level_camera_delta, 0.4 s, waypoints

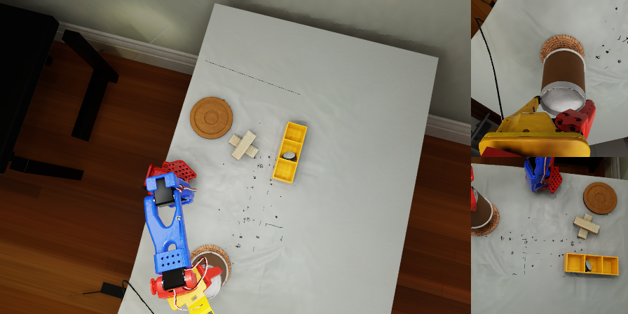R -77 651 -167, 7 94 -32, 83 12 54, 63. Camera 800, 0 99 14, 100 0 0

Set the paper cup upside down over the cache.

R501509500500500500496
